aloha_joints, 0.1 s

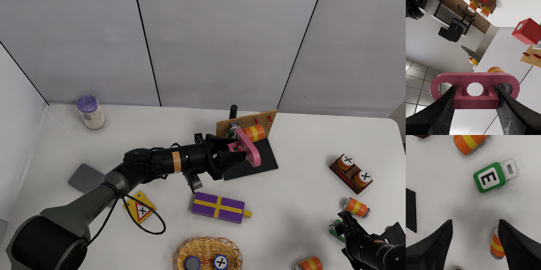R joints -18 73 -26 28 30 24, 238 -324 107, 38 14 -91, -79 -46 -40, 59. L joints -25 114 -73 71 -52 100, 397 -49 256, 28 -95 -15, 81 31 -49, 48. Camera 76 8 942, 46 3 -89, 5 -100 -1
[-0.436, 1.997, -1.266, 1.237, -0.913, 1.751, 0.48, -0.314, 1.270, -0.453, 0.482, 0.516, 0.412, 0.59]

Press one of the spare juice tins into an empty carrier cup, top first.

[-0.436, 1.997, -1.266, 1.237, -0.913, 1.751, 0.03, -0.322, 1.343, -0.534, 0.403, 0.812, 0.578, 0.61]
